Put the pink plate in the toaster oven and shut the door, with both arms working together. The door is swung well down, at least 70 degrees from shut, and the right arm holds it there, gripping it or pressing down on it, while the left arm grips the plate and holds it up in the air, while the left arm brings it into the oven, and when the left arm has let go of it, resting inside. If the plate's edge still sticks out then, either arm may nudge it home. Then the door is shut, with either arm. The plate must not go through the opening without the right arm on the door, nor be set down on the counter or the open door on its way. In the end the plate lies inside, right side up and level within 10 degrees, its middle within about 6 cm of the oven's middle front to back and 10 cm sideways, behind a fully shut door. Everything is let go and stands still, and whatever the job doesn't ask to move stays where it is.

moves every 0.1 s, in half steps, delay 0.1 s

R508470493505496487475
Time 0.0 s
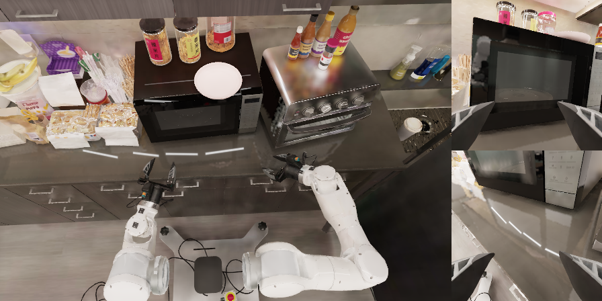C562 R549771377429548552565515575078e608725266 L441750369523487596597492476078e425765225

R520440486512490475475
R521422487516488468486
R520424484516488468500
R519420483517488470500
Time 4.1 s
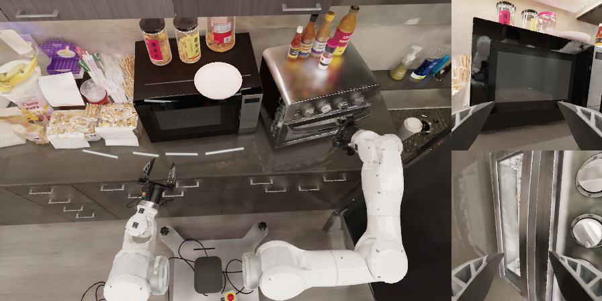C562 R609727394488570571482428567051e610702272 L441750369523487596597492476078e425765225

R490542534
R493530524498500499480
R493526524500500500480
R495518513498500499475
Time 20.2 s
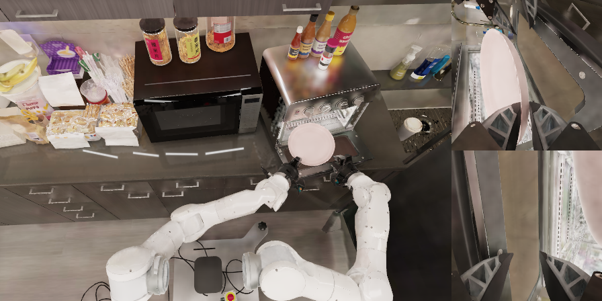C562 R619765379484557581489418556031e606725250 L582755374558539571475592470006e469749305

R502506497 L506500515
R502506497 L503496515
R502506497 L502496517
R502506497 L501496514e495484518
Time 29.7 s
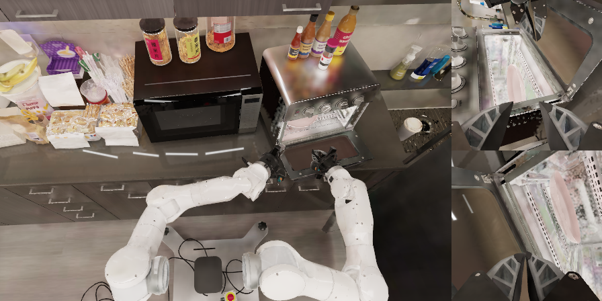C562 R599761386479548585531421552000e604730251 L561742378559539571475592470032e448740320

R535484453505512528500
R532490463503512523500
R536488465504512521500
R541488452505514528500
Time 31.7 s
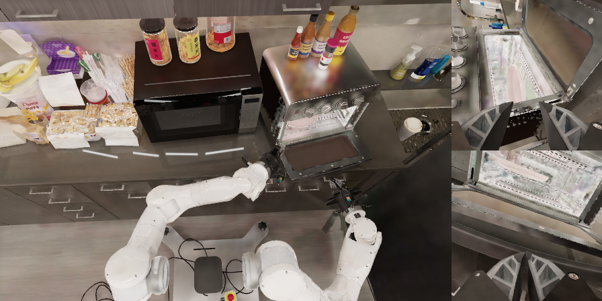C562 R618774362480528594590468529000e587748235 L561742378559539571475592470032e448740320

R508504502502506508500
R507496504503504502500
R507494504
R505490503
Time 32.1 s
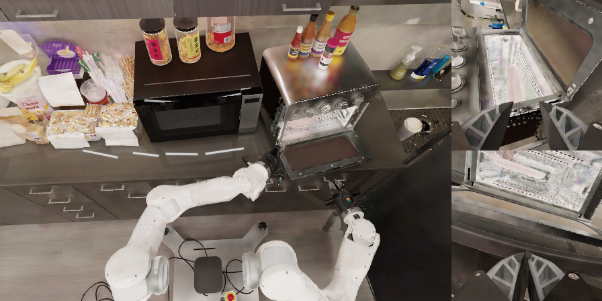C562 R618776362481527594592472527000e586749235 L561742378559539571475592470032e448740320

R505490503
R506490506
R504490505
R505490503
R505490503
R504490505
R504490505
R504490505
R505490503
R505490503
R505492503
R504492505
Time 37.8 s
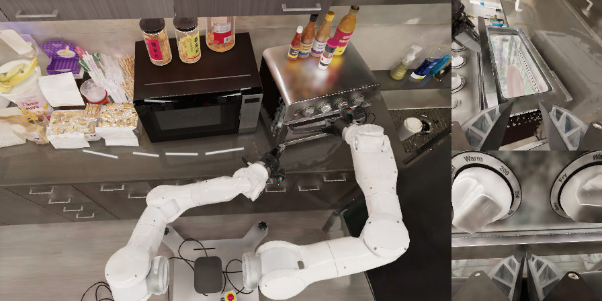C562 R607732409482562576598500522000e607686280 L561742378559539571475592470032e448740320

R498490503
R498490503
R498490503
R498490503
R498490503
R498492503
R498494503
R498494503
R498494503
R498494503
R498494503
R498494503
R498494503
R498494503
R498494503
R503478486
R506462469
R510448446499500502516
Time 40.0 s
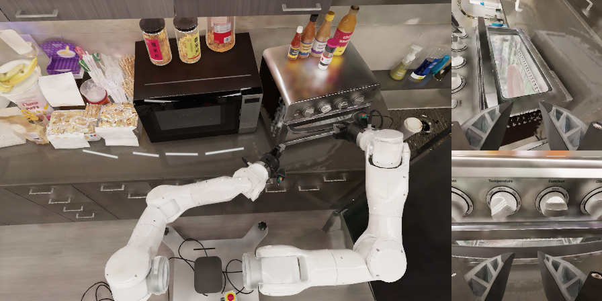C562 R611716393482561577597500523045e611705271 L561742378559539571475592470032e448740320

R503486483499500502509
R499496493
hold
hold
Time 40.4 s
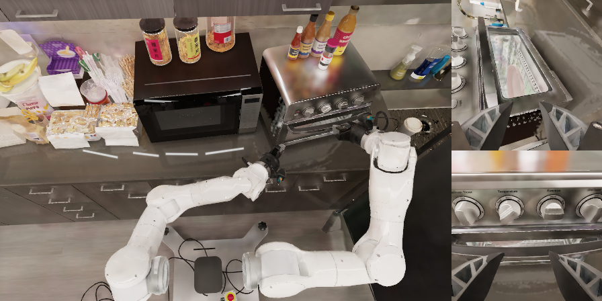C562 R611714391482561577597500523053e611707270 L561742378559539571475592470032e448740320

R500506500
R500504500
hold
R501504498
R501506498
R500504500
R500504500
R500504500
R501506498
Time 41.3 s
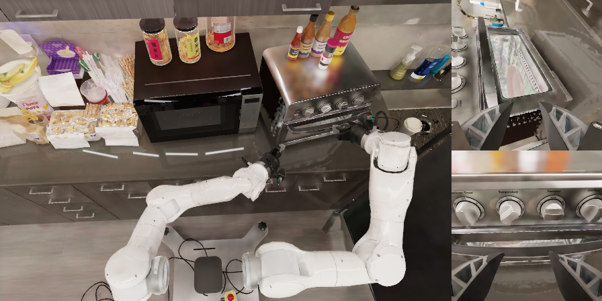C562 R611714391482561577597500523053e611707270 L561742378559539571475592470032e448740320

R501506498
R501504498
hold
hold
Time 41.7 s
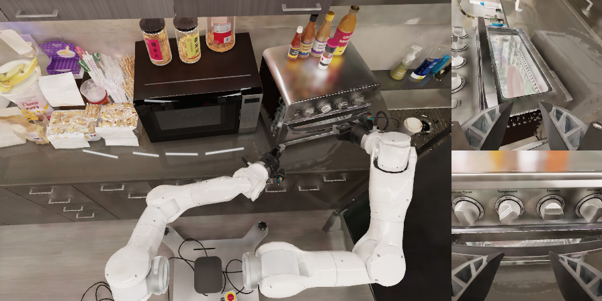C562 R611714391482561577597500523053e611707270 L561742378559539571475592470032e448740320

hold
hold
hold
hold
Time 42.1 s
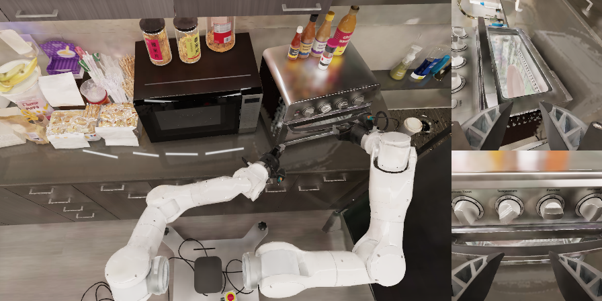C562 R611714391482562577597500523053e611707270 L561742378559539571475592470032e448740320

hold
hold
hold
hold
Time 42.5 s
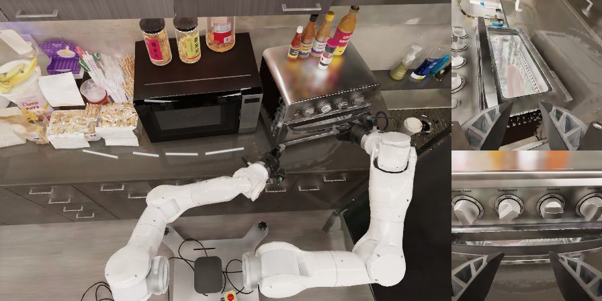C562 R611714391482562577597500523053e611707270 L561742378559539571475592470032e448740320

done
